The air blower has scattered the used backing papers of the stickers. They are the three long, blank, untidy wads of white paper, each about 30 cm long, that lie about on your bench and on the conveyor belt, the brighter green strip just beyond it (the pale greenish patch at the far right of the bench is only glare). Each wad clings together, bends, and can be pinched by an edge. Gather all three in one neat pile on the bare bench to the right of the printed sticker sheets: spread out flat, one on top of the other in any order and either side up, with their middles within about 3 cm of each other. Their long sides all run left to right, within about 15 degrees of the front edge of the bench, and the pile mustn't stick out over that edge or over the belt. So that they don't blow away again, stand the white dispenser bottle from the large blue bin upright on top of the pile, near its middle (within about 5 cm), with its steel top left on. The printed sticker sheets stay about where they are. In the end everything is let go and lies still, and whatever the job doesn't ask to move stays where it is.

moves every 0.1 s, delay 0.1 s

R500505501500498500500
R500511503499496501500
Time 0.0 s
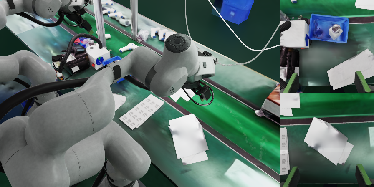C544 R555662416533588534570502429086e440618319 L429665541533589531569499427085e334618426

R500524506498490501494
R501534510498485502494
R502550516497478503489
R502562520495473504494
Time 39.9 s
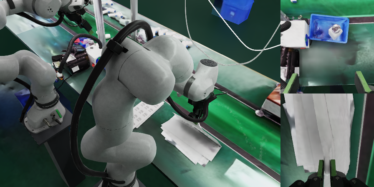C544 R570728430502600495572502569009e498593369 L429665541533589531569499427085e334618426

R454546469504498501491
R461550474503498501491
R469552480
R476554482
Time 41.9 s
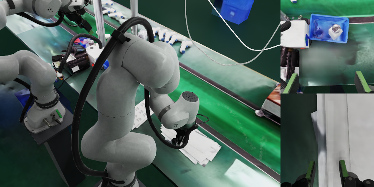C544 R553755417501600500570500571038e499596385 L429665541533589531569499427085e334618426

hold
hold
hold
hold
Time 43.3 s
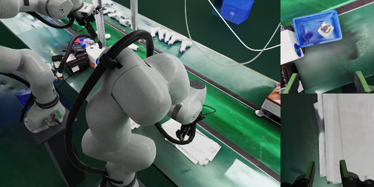C544 R558735415500600500573500569044e495593353 L440681546532594513538500407085e341603448

R551447442499521500508 L556567540497541517500
R555456438497522500515 L550570535498534514500
R557462436496522501508 L544571531499528512500
R558464435495522501514 L532566523500518507500
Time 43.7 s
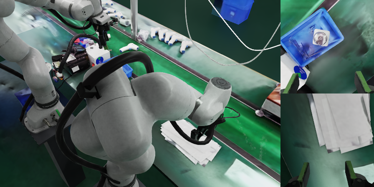C544 R571719402501600504583497555057e488596336 L452697553522598501504500400085e360593471

R559465435495522502508 L522559516500511504500
R558465437495522502514 L514543510500506502500
R557466439495522503508 L509529506500503500500
R551471446495519503510 L507514505
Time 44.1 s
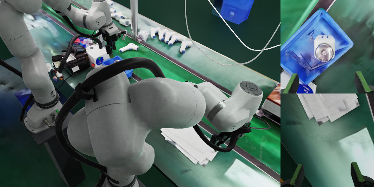C544 R590707382503600505594496534076e487596334 L460717557515599498490499401085e382593482

R546476453494517504500 L505505503
R535484464494512504506 L504500503
R526489472494509504500 L503499502
R516495483494506504500 L503499501
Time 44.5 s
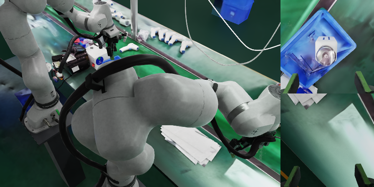C544 R602699370503600505598496518085e489595338 L460720558515599498490499401085e385593484

R509498490495503504500 L503500500
R505500494495502504500 L503500500
R503500495496501504500 L502500500
R502500496496501504500
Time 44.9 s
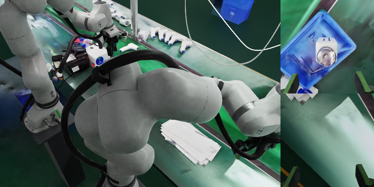C544 R605698368503600503599497515086e492595341 L461720558516599498489499401085e385593484

R502499496497501503500
R502499497497501503500
R502500498
hold
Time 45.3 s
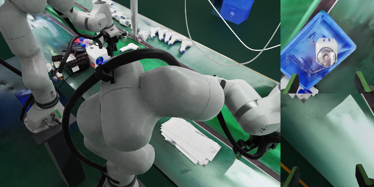C544 R605698367500600501599500515086e493594342 L461719558516599498489499401085e385593484

hold
hold
hold
hold
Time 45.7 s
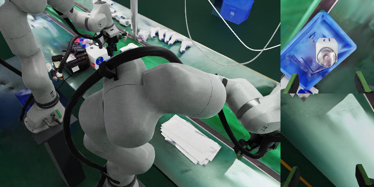C544 R606698367499600499599501515086e494594344 L461720559516599498489499401085e386593484

hold
hold
hold
hold
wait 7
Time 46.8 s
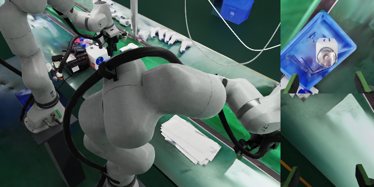C544 R606698367500600500599501514086e494594344 L461720559516599498489499401085e386593484

hold
R498501500
L501505500
L502511500500501500500
L503524500500502501500
L504536499500503501500
L505543498501504501500
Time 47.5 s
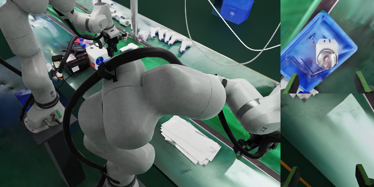C544 R605698367499600500599501514086e494594343 L462722559516599497488499401085e388594485

L505543498501504501500
L504538498501504502500
L503528498501503501500
L503521499
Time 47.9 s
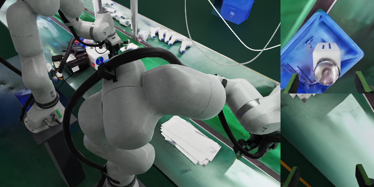C544 R605698367499600500599501514086e494594343 L463734558515599497486500401085e397596488

L504516500
L504514500
L504513501
L503511501
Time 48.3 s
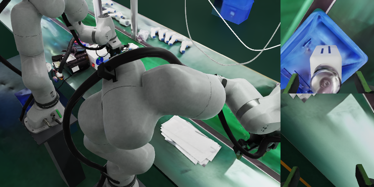C544 R605698367499600500599501514086e494594343 L464739558515599498485500401085e402598489

L502510501
L502510501
L502511501
L501508501
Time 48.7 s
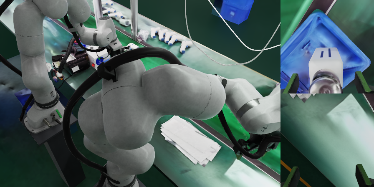C544 R605698367499600500599501514086e494594343 L464742558515599498485500401085e404599490

L500506501
L500503502
L500501502499501500460
L500501501499501500460
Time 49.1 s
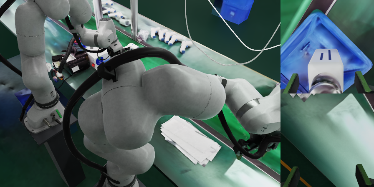C544 R605698367499600500599501514086e494594343 L465743558515599498485500401084e406600491

L499501501499501500460
L499501500499501500460
L499501499499501500460
L499500499499501500460
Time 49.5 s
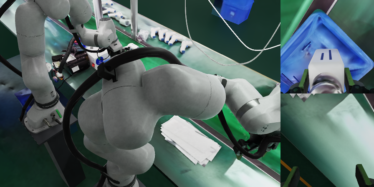C544 R605698367499600500599501514086e494594343 L465743558515599498484500401054e406600491

L499500498499500500460
L499500498499500500460
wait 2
L499500498
L499500498
L499501498
L499501498
hold
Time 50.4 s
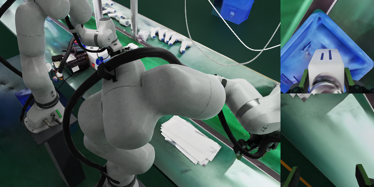C544 R605698367499600500599501514086e494594343 L465743558515599497484500401053e405600491

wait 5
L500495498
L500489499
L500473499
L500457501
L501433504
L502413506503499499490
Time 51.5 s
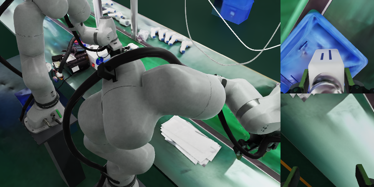C544 R605698367499600500599501514086e494594343 L464740557514599494482497402051e402599490

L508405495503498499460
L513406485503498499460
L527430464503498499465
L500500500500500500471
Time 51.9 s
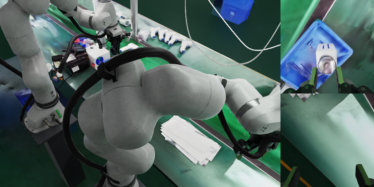C544 R605698367499600500599501514086e494594343 L467715555514599494482497402023e388594484

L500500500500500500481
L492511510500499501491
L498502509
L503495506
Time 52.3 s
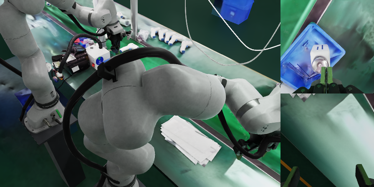C544 R605698367499600500599501514086e494594343 L467714553514599492481495402000e385593483

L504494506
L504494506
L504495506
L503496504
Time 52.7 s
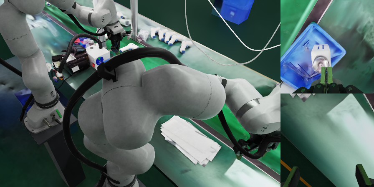C544 R605698367499600500599501514086e494594343 L467713553514599492482495402000e385593483

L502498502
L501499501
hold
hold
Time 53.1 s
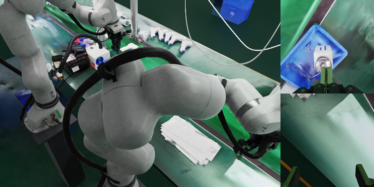C544 R605698367499600500599501514086e494594343 L468712554515599493482496402000e385593483

hold
hold
L498501499
L496504501501500501517
L493508503502500500517
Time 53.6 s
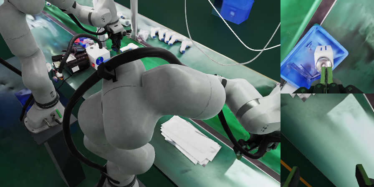C544 R605698367499600500599501514086e494594343 L468712555515599494481497402001e385593483

L490512505502499500537
L488516506502499500527
L487517507502499500540
L487518509502500500533
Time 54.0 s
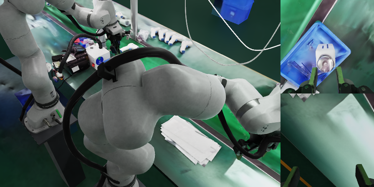C544 R605698367499600500599501514086e494594343 L466715556516599496483499402034e385593483

L487522510502500500540
L488526510502500500536
L493536508502500500528
L499544505501500500518
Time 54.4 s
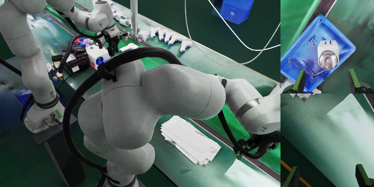C544 R605698367499600500599501514086e494594343 L463719558516599499483502402071e386593484

L501537503500499500509
L504538502
L507535501
L508533500
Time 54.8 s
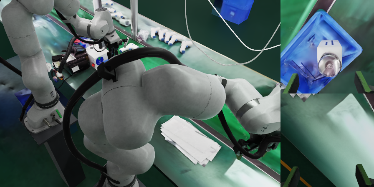C544 R605698367499600500599501514086e494594343 L462729558516599500483503402085e392595486

L506526501
L506524502
L506521503
L506519503
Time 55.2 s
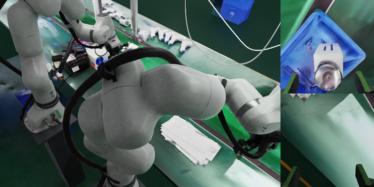C544 R605698367499600500599501514086e494594343 L463736558515599500483503402085e398597488

L506518503
L506515504
L506515505
L506514505
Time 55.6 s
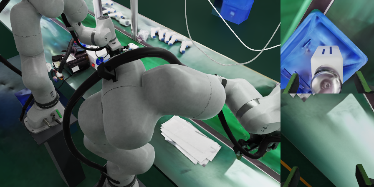C544 R605698367499600500599501514086e494594343 L464739557515599500483503402085e401598489

L505515505
L505514505
L504511505
L504509505
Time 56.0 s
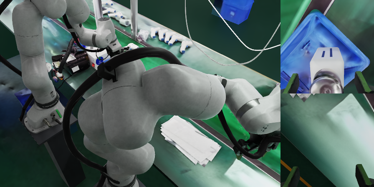C544 R605698367499600500599501514086e494594343 L464741557515599500483503402085e403599489

L504507505498500499460
L504506504498500499460
L504506504498499499460
L503506503498499500460
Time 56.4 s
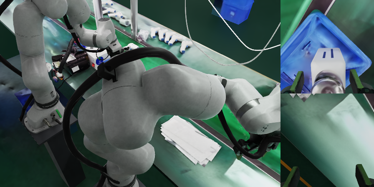C544 R605698367499600500599501514086e494594343 L464742558516599500482503402067e404599490

L502505502499500500460
L501503501499500500460
L500503499499500500460
L499503499499500501460
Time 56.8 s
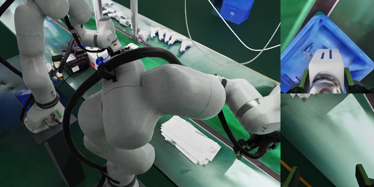C544 R605698367499600500599501514086e494594343 L465743559517599500483503401053e405600491

L499503498
L499503498
L498503498
L498503498
L498503498
L498503498
L498503498
L498503498
L498503498
L498503498
L498503498
L498503498
L498497498
L498491499
L499475499
L498459500
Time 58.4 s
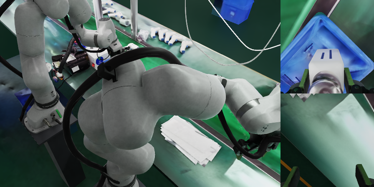C544 R605698367499600500599501514086e494594343 L465743559517599499483502401053e405600491

L499434501
L500414499
L505402489
L508399480
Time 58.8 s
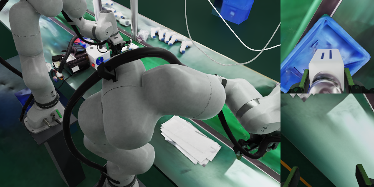C544 R605698367499600500599501514086e494594343 L466729561514599499481501402053e397597488

L521421459
L532444442
L542471428
L547489422
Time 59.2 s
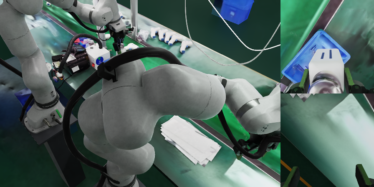C544 R605698367499600500599501514086e494594343 L474707552517599498482501402053e384593481

L547499422
L545502425
L546502430503498500490
L548501433503497499490
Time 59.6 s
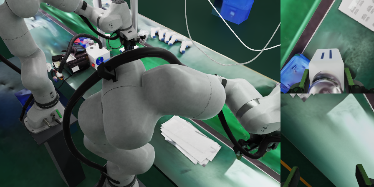C544 R605698367499600500599501514086e494594343 L490707528515599496481499402053e386593478

L551500435503497499490
L554499436503497499490
L556498436503498499490
L558499436504498499490
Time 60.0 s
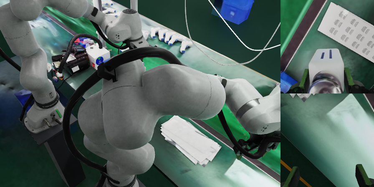C544 R605698367499600500599501514086e494594343 L504709506515599496481498402053e393594475

L559499436504498499490
L560499436504497498490
L561499436503497498490
L561499436503497498490
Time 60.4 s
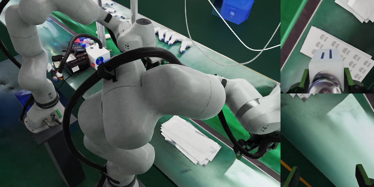C544 R605698367499600500599501514086e494594343 L520710485515599496481499402053e403597473

L561499436503497499490
L561499435503497499490
L561498435503498500490
L562498434503498500490
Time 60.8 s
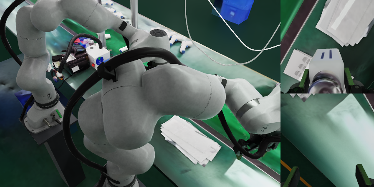C544 R605698367499600500599501514086e494594343 L536712464516599496481499402053e416602470

L562499436504497499490
L562500437504497499490
L558508442504497499490
L554516448504497499490
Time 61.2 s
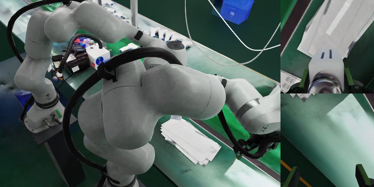C544 R605698367499600500599501514086e494594343 L551714443515599495481498402053e429612465

L543527464504497498490
L532536478504497498490
L521540491504498498490
L516538498504498497490
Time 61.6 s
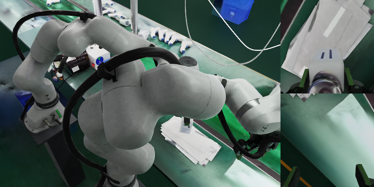C544 R605698367499600500599501514086e494594343 L560725432513599496481498402053e440624460

L514528500504498496490
L512519501504498496490
L511509501504498495490
L510503501504498495490
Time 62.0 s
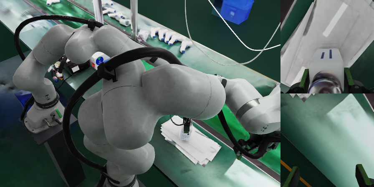C544 R605698367499600500599501514086e494594343 L561738431512599496481498402053e445631460

L510496501504498495490
L509493501504498495490
L509493501504498495490
L509493501504498496490
L508493501504499496490
L508493501504499496490
